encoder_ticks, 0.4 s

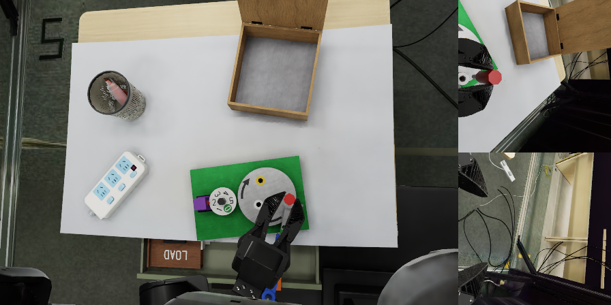R joints 8 -8 -19 -116 11 44 43, 486 -335 195, 79 22 -57, 27 -96 0, 92. L joints -2 81 -100 -121 26 -33 52, 131 222 155, 73 -33 -59, -42 -91 -1, 20. Camera 147 216 865, 10 17 -98, 3 -99 -17
2134,1962,1832,728,2171,2552,2532,92,2025,2969,908,673,2341,1677,2642,20

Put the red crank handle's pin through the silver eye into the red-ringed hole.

2134,1962,1832,728,2171,2552,2532,92,2027,2947,907,700,2351,1668,2641,5
